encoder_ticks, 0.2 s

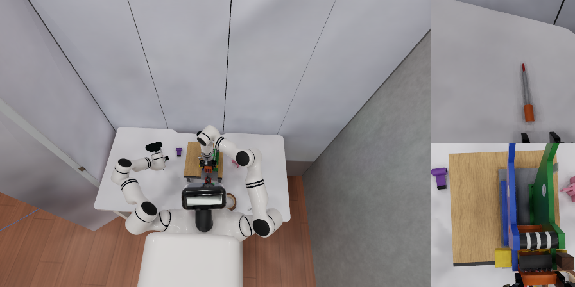R joints 120 87 4 51 -44 76 57, 334 16 267, 0 0 -100, -1 -100 0, 44. L joints -56 -74 -15 -74 -52 43 90, 452 326 68, 42 17 -89, 38 -92 0, 29. Camera -178 -48 1465, 48 2 -88, 6 -100 0
3417,3035,2095,2632,1547,2915,2702,44,1415,1209,1882,1201,1461,2540,3077,29

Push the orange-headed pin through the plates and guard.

3417,3035,2095,2632,1547,2915,2702,0,1416,1171,1888,1285,1432,2502,3128,29
